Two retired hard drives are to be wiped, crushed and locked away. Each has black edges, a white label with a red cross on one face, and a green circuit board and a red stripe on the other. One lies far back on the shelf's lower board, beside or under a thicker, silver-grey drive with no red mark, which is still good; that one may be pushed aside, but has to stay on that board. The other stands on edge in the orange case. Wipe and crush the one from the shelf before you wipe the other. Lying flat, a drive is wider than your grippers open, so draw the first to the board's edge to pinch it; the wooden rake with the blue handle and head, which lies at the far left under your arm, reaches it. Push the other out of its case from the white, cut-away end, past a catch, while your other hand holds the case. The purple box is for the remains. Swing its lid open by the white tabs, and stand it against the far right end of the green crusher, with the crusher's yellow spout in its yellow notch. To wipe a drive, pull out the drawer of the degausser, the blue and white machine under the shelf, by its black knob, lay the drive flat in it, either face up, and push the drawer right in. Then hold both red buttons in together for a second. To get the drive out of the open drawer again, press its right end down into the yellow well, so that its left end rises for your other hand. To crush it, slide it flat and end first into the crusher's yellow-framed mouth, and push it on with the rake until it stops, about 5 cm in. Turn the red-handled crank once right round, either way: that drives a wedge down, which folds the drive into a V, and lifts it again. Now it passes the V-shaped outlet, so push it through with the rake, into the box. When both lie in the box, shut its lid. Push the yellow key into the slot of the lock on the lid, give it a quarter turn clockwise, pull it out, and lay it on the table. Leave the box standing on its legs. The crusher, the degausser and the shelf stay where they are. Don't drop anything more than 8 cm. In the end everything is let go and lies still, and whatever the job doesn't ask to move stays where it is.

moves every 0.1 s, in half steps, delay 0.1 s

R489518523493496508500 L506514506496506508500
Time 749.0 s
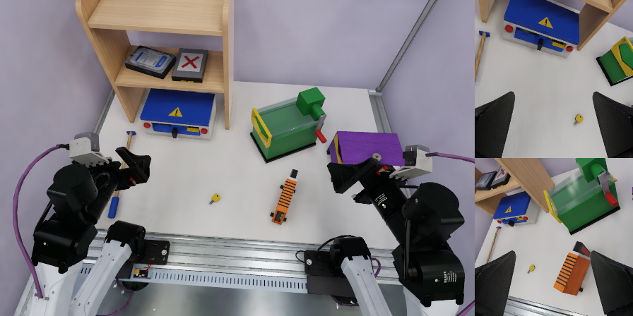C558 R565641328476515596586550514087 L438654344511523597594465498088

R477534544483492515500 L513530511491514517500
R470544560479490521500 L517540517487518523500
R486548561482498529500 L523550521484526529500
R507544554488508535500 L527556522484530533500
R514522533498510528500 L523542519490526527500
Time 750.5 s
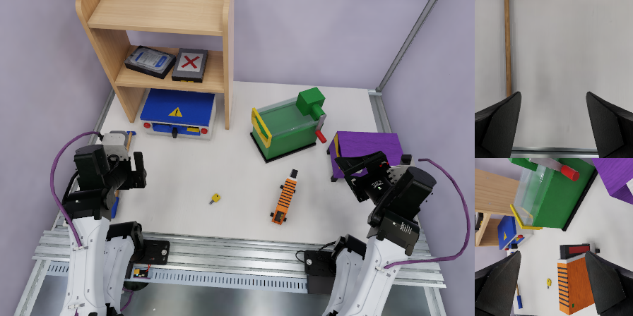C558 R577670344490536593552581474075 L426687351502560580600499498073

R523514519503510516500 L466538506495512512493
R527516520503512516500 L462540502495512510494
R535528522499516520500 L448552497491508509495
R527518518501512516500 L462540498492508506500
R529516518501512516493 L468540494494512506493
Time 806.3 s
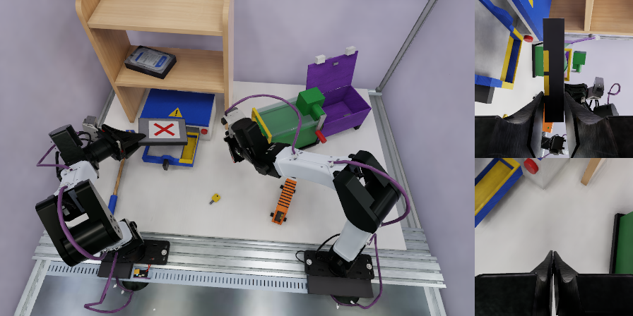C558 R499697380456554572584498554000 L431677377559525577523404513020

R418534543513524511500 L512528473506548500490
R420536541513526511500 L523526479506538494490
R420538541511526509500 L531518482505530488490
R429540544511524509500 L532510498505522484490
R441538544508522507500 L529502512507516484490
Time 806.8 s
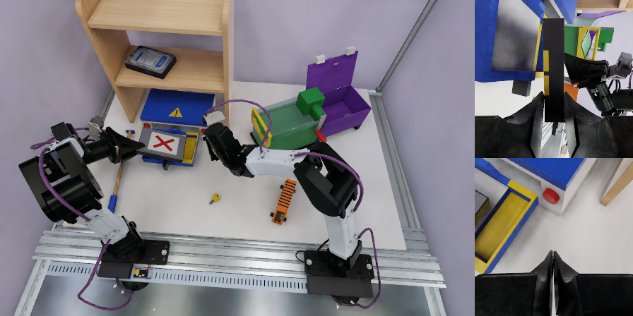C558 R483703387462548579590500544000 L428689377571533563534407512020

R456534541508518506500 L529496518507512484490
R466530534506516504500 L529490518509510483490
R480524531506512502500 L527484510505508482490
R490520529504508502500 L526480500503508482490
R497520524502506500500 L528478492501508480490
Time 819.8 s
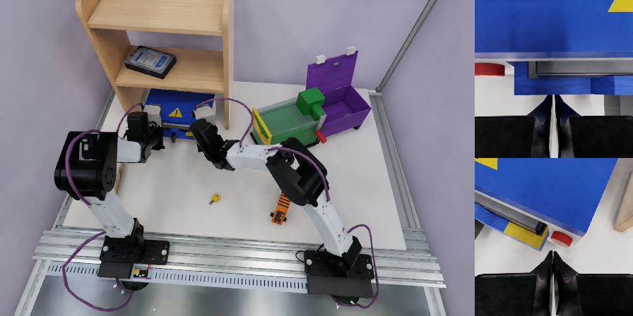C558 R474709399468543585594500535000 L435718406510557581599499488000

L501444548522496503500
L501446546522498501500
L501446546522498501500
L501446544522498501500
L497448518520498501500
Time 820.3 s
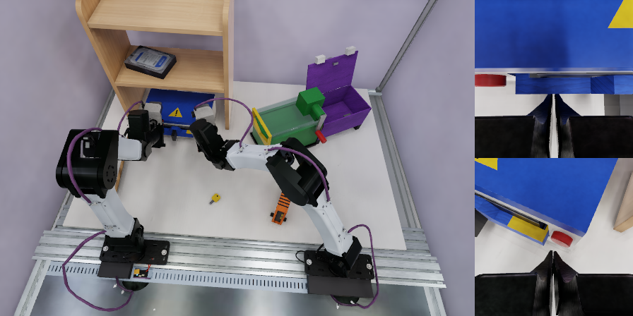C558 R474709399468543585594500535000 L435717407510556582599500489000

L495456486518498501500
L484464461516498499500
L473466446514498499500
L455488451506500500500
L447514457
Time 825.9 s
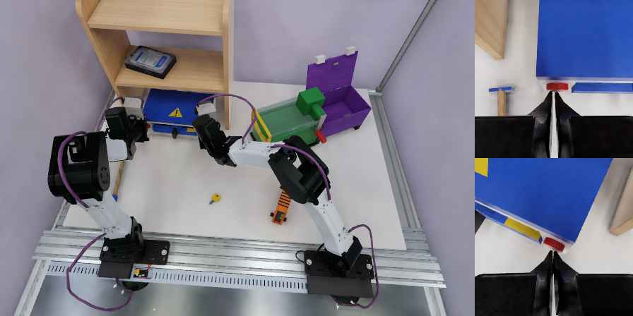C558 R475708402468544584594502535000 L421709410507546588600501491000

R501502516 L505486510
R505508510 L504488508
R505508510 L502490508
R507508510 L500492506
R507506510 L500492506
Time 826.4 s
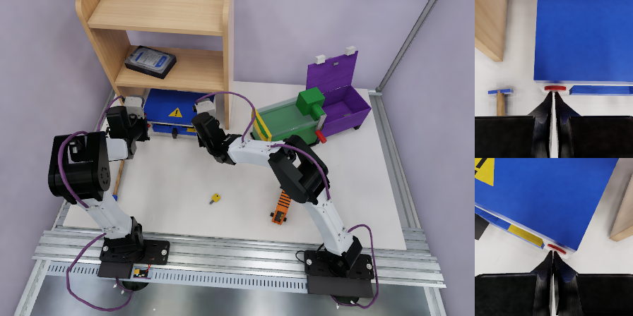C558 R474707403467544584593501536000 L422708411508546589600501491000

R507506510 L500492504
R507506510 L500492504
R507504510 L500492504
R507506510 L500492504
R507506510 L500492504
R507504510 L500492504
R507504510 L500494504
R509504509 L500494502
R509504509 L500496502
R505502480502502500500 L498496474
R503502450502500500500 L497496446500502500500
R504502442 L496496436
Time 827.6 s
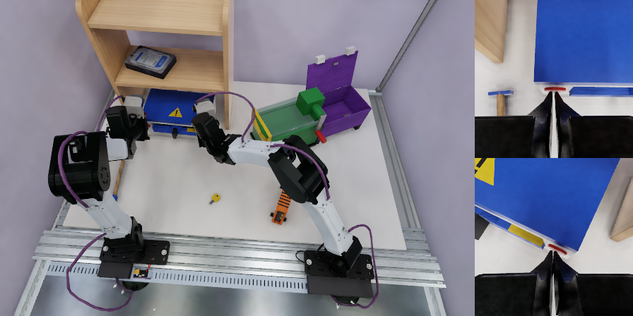C558 R474708403466544583593501537000 L422708411508545589600501491000

R510486429498490496500 L513498419492502500500
R512452433496480498500 L529510410482500503500
R505426426494470500500 L539536391468496502500
R501420420492460500500 L560556392454496503515
R505436416488456495500 L566568402444492503515
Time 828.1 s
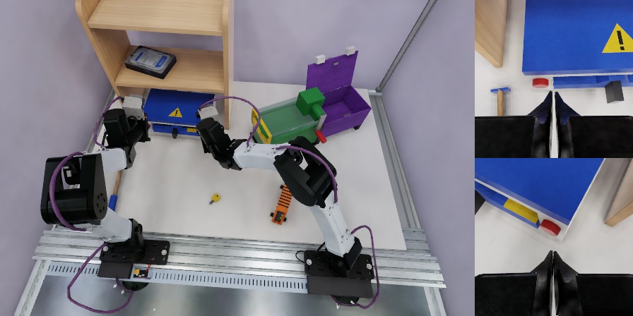C558 R478706396464545581591499541000 L428696404512537592599503486000

R509466413483456489500 L561576412440490504514
R511494425483466487500 L530574426446486505500
R514504433483470487500 L511558451454484507529
R514508435483472489500 L500548468460484506529
R516504435483474489500 L505544478464486508522
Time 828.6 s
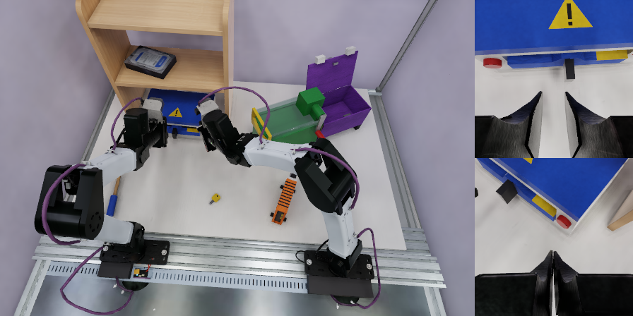C558 R479696390451548573582499557000 L442699397513551585599500484033

R514496439485476491500 L507550478464490508500
R513492443488478493500 L500560470462490508500
R511494445488480495500 L494560468464490508500
R511500447488482495500 L490554469467490510500
R511502449488484495500 L490552469469490510500
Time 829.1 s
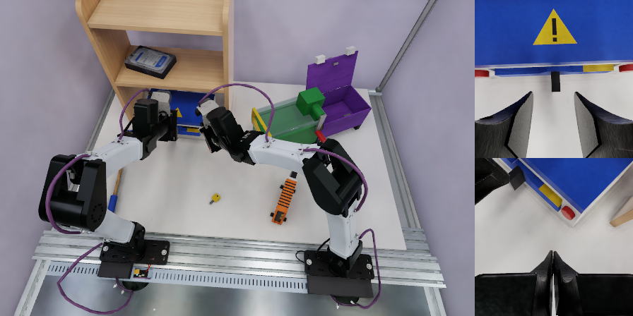C558 R480694387446552566577499564000 L447698401513556582599499485044

R511502449490484495500 L492552468469492510500
R511500449490484495500 L492552468469492510500
R509500451490486497500 L486554465471492510500
R509502455490490497500 L480552461473492510500
R507504457492492496500 L475552457475492510500
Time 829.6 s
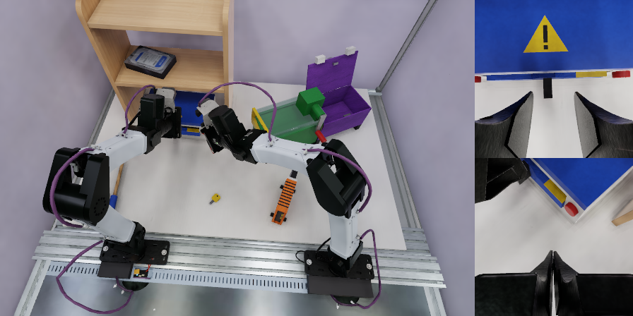C558 R481693385444553563574499567000 L450698403513558580599498486044

R508506459492492496500 L475552459475492510500
R508506459492492496500 L475550459477492509500
R508506459492492498500 L475550459477492511500
R504504464494494498500 L478548461477494509500
R498500474496494500500 L482544465478496507500
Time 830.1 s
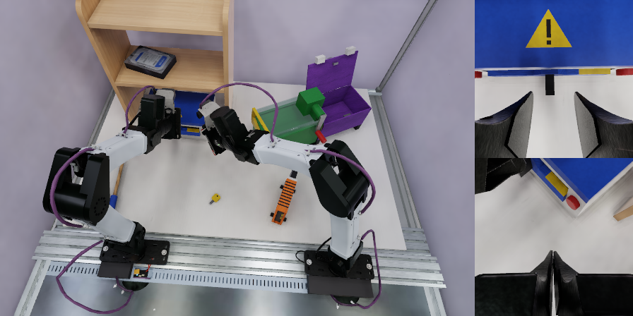C558 R483694383443556561573500568000 L449699402510561579599499488044

R495500486 L488538471482498505500
R496506492 L491528477488498505500
R496508494 L495518484492500502500
R496506496 L497510490
R496502498
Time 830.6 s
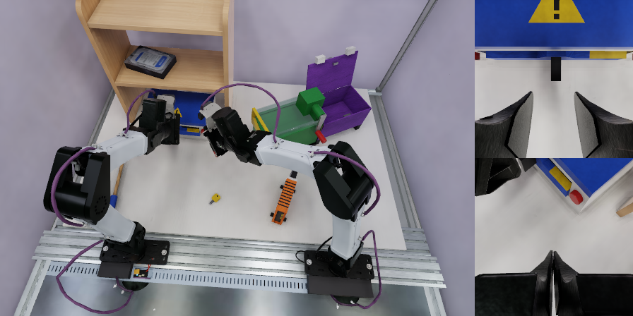C558 R483694381442556559572501569000 L447704398507568573599501490044

R496502498
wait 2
L500496504
L500496504
L500496504
L502496504
L502496504
L502496502
L502496504
L502496504
L500496504
L503510518
L506526534504500500500
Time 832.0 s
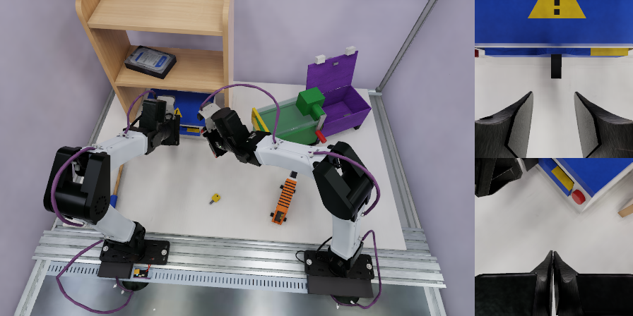C558 R483694381442556559572501570000 L447704397507568573599502489044

L511540547506502500494
L511542555506502500494
L509518548508500500495
L506494538510502497500
L506474532514500497462
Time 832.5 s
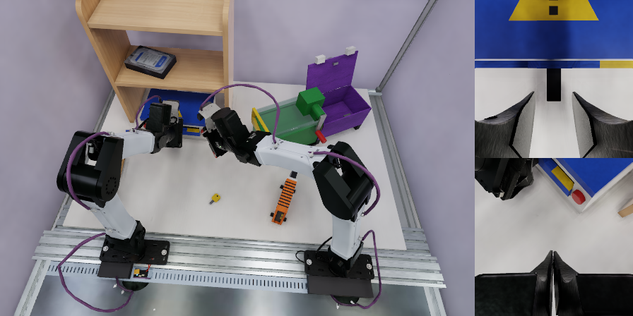C558 R483694381442556559572501570000 L448715401507570571599502489039

L506468530514500497462
L504472526510500499475
L505474524510500497490
L505474524510500497490
L505474524510500497490
L502476494508500498490
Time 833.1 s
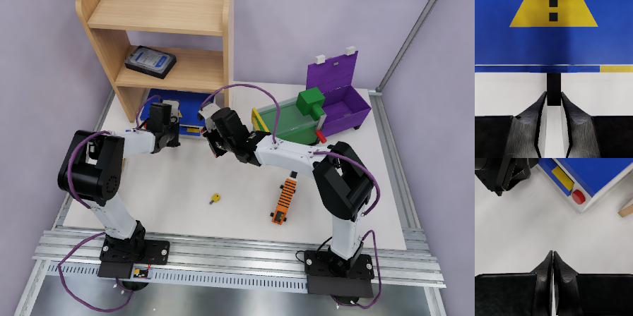C558 R483694381442556559572501570000 L448715402507569572599502489012

L498476464508500498490
L494478434508500498490
L490478408508500498490
L486478399508500500490
L486478405510498499490
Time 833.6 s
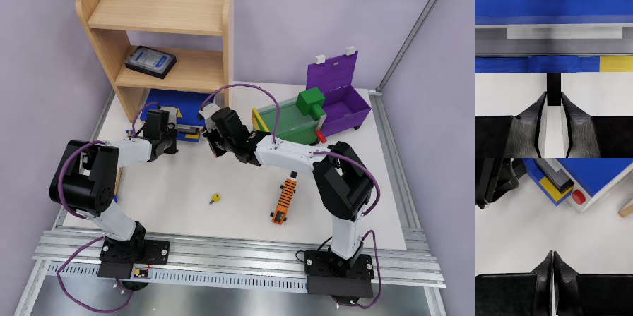C558 R483694381442556559572501570000 L447715393508570571599501488012

R475500516496496494500 L487478415510498499490
R448496529493490490500 L489478423510498499490
R438494536491488489500 L490478440510496499490
R434498530487480483500 L493476458512496499490
R437508520482476475500 L494476474512496499490
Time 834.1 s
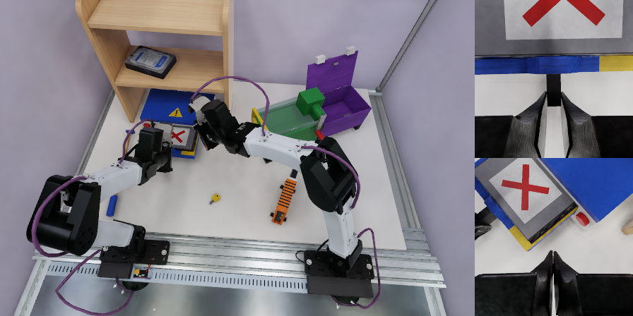C558 R474693387441557557570501571000 L445715376509571569599501487012

R449512511484476475500 L495476488514496499490
R458532499482474473500 L495476488514496499490
R471552484478470469500 L495476486516496499490
R483560483480476475500 L495476490516494499490
R499570480487482481500 L496476500516494499490
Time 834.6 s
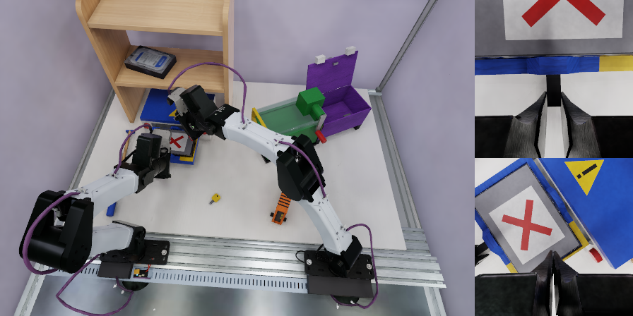C558 R461694394440565547562501579000 L445715370509572569599501486012

R518560471489488483500 L499476510516494499532
R517532479493492488500 L499476514516496499532
R507504488498492494500 L499478514516496499528
R505496490500494496500 L496502496
R505496490500494496500 L493520484492496502500
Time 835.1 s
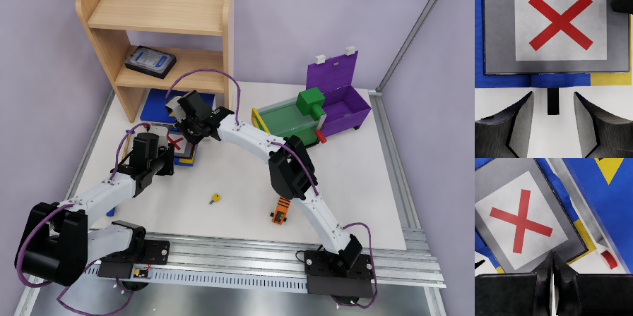C558 R461703392442571541559501581000 L445708373509564576599500488043

R505496490500494496500 L493526478490498503500
R506496492500494496500 L493526478490498503500
R506496492 L494498468490500501500
R504496494 L494468460490500499500
R502494496 L495436456492500494500
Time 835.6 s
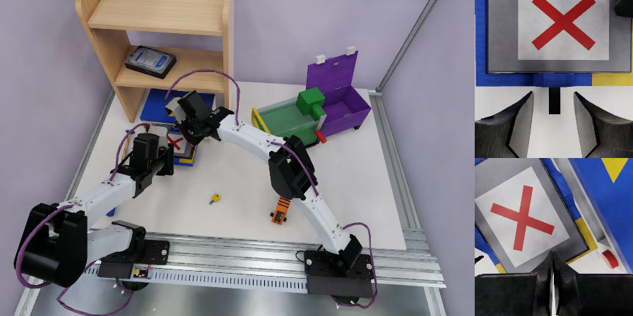C558 R462703391443572539557500582000 L445708372508564576599501489043

R502492498 L498438468494500494500
R502492498 L503430488493500488500
R502492498 L506436496489498483500
R502494498 L506424504487498477500
R502494498 L506432506491498479500
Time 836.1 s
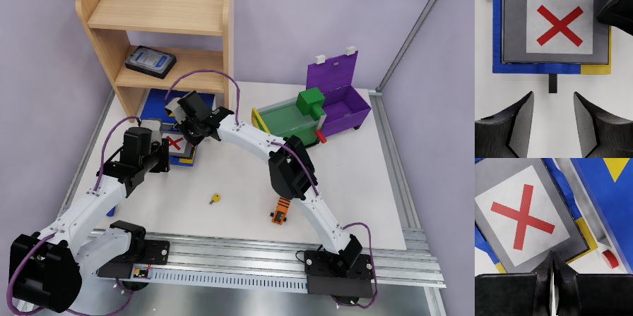C558 R462703391443572539556500583000 L445695370510564577599496491043

R502494498 L509436511490498469500
R502494498 L513442513490498461500
R502494498 L511460521489496449500
R500494500 L514474529494496442500
R498494502 L514492527496498438500
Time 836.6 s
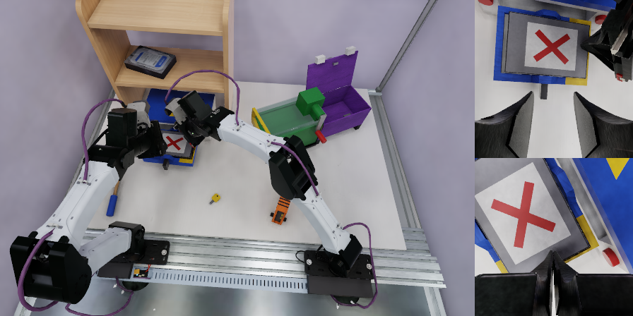C558 R462703391443573538556500583000 L444683374518563576597476497043

R496494504 L514494531502500436500
R496494504 L510492529504502436500
R496494504 L506492526506504434500
R496494504 L501484522508506433500
R496494504 L497478516512508433500
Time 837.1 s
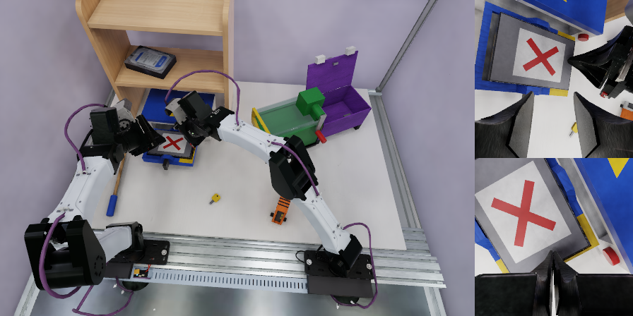C558 R462703390443573538556500583000 L442684379533556576583444505043

R496494502 L492472506514510435500
R496494504 L488468499516512435500
R496494502 L485496489516516439500
R496494502 L487524481515518445500
R496494502 L495530480513518457500
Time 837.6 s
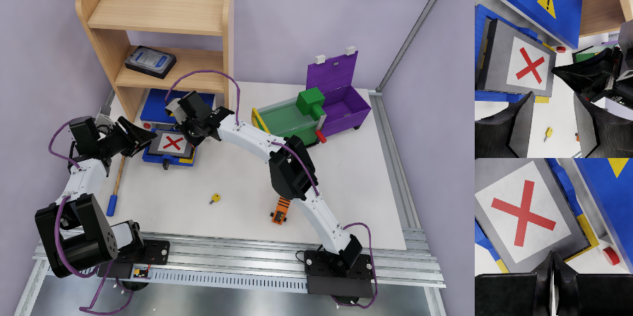C558 R462703390443573538556500583000 L436684381547537580557418505043

R498494504 L501526482514518469506
R498494502 L501510488519516481506
R496494502 L499514488519514487505
R498494504 L497520486515512487500
R498494502 L497516486513510489500
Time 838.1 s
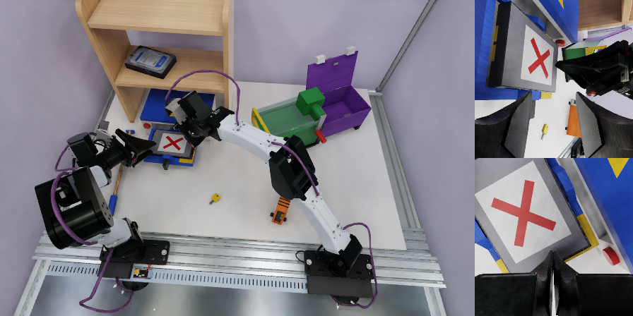C558 R462703390443573538556500583000 L434692379556527579542409501048

R498494502 L497510488511510491500
R498494502 L497506488512508493500
R498496502 L499506488510508493500
L499512486508508494500
L499512486506508494500
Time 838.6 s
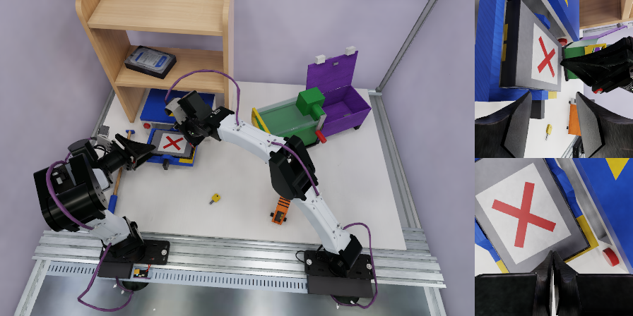C558 R462703391443572538556500583000 L433696379557522579539408498048

L499508486506508494500
L501502486504506494500
L503500486504506496500
L503498486504506496500
L503498486502506496500
